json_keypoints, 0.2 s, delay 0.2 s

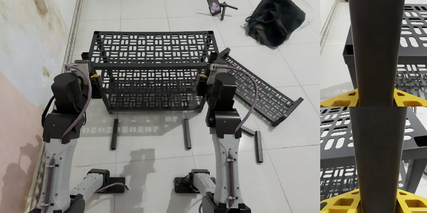R 329 -221 410, 94 1 -34, -2 -100 -8, 22. L 312 206 426, 95 -1 -33, 0 -100 2, 22. Camera -117 -35 940, 51 -1 -86, 0 -100 2
{"right": {"points": [215.7, -221.8, 450.4, 329.0, -199.5, 411.5, 328.2, -241.6, 408.1]}, "left": {"points": [198.8, 206.5, 464.9, 312.2, 184.5, 426.1, 312.2, 226.7, 425.3]}}

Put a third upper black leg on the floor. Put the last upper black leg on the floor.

{"right": {"points": [211.8, -215.1, 403.7, 317.9, -194.1, 348.3, 317.0, -232.6, 345.5]}, "left": {"points": [191.6, 199.9, 425.0, 297.5, 177.8, 369.6, 298.0, 216.2, 368.5]}}
